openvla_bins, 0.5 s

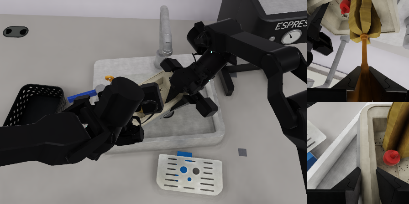R 49 8 704, -60 67 45, -57 -74 35, 21. L -65 -29 607, 14 -46 88, -96 16 24, 12. Camera 710, 0 -52 -85

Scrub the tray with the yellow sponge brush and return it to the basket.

128 128 128 128 128 128 0 142 101 93 128 128 128 0
